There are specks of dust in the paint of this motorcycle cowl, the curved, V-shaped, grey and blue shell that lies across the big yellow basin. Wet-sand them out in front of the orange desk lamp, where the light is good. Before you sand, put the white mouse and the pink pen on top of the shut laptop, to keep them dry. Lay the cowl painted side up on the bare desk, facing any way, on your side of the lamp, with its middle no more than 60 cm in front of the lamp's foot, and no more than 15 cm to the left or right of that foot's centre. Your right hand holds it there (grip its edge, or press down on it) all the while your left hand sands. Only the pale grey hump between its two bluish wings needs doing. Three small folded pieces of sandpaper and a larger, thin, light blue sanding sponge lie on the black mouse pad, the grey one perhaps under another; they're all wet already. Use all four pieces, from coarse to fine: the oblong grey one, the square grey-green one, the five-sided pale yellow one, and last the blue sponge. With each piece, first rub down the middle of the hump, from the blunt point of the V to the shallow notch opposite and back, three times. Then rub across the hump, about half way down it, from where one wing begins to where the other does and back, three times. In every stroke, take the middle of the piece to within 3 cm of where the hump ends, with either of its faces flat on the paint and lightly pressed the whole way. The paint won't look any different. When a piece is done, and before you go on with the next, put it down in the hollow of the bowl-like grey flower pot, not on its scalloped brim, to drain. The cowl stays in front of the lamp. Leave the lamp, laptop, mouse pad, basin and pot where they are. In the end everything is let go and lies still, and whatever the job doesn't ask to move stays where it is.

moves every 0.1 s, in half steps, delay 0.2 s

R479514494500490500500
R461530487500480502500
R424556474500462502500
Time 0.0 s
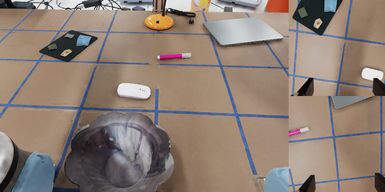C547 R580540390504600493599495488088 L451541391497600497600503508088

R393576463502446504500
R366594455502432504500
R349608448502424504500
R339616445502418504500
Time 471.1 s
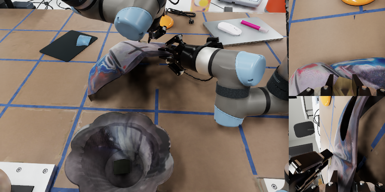C547 R517599390439534571513593466022 L503600411489586549598517492030

R502504500
R502504500
R502504500
R502504500
R502504500
R502504500
R502504500
R502504500 L498502496
R502504500 L495500492502502498490
R502504500 L489496489504502496490
R502504500 L485494483507502493490
R502504500 L483492483507502493490
R502504500 L478492482507502491490
R502504500 L476492482507502489490
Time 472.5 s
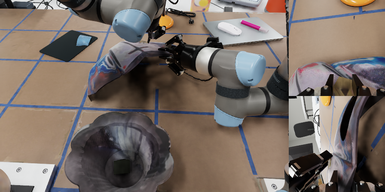C547 R517599390439534571513593466022 L503600411491586551598516491030

R502504500 L481494484507502489490
R502504500 L479494484507502489490
R502504500 L478492482509502489490
R502504500 L481494486507502491490
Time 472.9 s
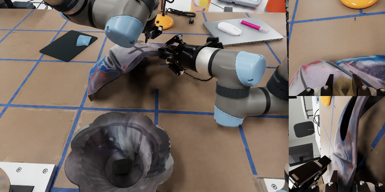C547 R517599390439534571513593466022 L501598409495584554599512491030

R502504500 L481494484509502489490
R502504500 L479494484509504489490
R502504500 L483498485507502489490
R502504500 L481496484509502489490
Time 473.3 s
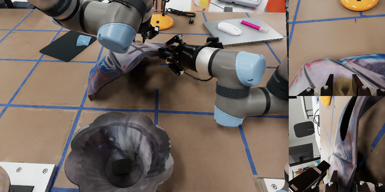C547 R517599390439534571513593466022 L498597407499582557599508491031

R502504500 L481496484509502487490
R502504500 L478496482509502487490
R502504500 L478496482509504487490
R502504500 L479498484511504485490
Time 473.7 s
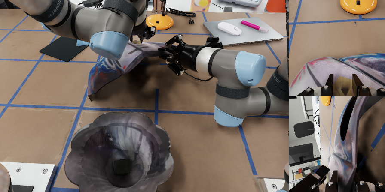C547 R517599390439534571513593466022 L497596405504580560599503490031

R502504500 L479498484511504485490
R502504500 L481500486511502485490
R502504500 L481500486509502485490
R502504500 L481500486509502485490
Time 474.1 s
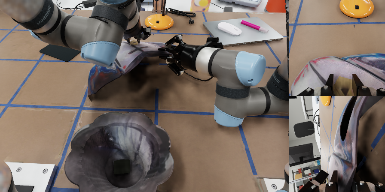C547 R517599390439534571513593466022 L494596404509576564599497488031

R502504500 L481502486509502485490
R502504500 L479502484511502485490
R502504500 L476502482514504481490
R502504500 L476504482513504483490
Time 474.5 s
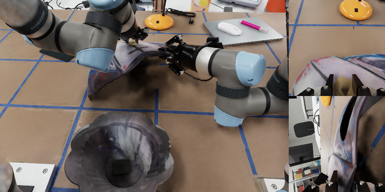C547 R517599390439534571513593466022 L493595403513574566599494488031

R502504500 L479504484511504483490
R502504500 L481506484511504485490
R502504500 L481506486509502485490
R502504500 L479508484509502487490
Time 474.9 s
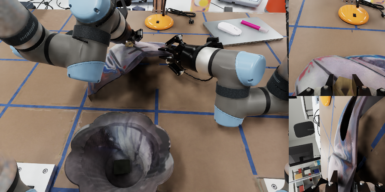C547 R517599390439534571513593466022 L490595401520568570598486486030

R502504500 L479508484507502487490
R502504500 L476510482507502489490
R502504500 L474510482507502489490
R502504500 L474510482505502490490
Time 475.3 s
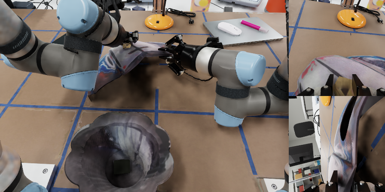C547 R517599390439534571513593466022 L488595400524564573597481484030

R502504500 L472510480505502492490
R502504500 L477508484503502494490
R502504500 L479508484503502494490
R502504500 L479508484
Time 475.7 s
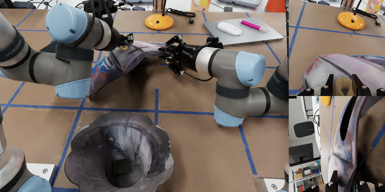C547 R517599390439534571513593466022 L485595398528560575596477483030

R502504500 L479508486502500496490
R502504500 L479508486
R502504500 L481508486500500496490
R502504500 L481508488
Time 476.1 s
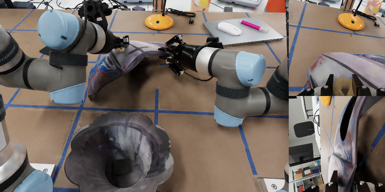C547 R517599390439534571513593466022 L483596396530559575595475482030

R502504500 L483508487
R502504500 L485508489500500498490
R502504500 L487508491
R502504500 L489508491
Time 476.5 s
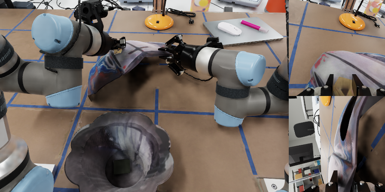C547 R517599390439534571513593466022 L481596395531558576595474482030

R502504500 L489508493
R502504500 L489508493500502498490
R502504500 L491508493
R502504500 L491506493
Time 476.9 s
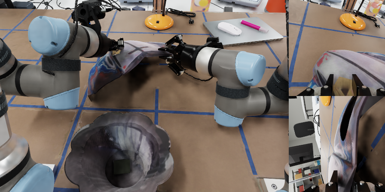C547 R517599390439534571513593466022 L480596394531557576595474482030

R502504500 L491506493
R502504500 L491506493
R502504500 L491506493
R502504500 L491506493
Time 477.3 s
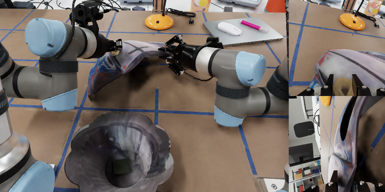C547 R517599390439534571513593466022 L479597394532557576594473481030

R502504500 L492506495
R502504500 L494506495
R502504500 L494506495498500498490
R502504500 L494506495
